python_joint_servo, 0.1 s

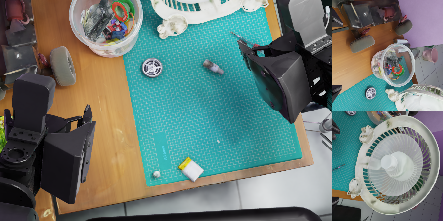R joints 8 -19 10 -118 -16 58 2, 463 -181 159, 70 24 -68, 33 -94 1, 87. L joints 16 22 -10 -129 12 64 -4, 405 178 152, 66 -23 -72, -39 -92 -6, 86. Camera 167 45 1010, 22 -4 -97, -19 -98 0
right.servo_j([0.143, -0.333, 0.176, -2.056, -0.283, 1.013, 0.042])
right.gripper.move(0.087)
left.servo_j([0.285, 0.386, -0.180, -2.252, 0.216, 1.126, -0.062])
left.gripper.move(0.086)

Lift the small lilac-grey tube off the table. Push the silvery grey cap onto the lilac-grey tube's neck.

right.servo_j([0.079, -0.357, 0.242, -2.008, -0.277, 1.046, 0.079])
right.gripper.move(0.080)
left.servo_j([0.265, 0.423, -0.262, -2.280, 0.210, 1.192, -0.077])
left.gripper.move(0.080)
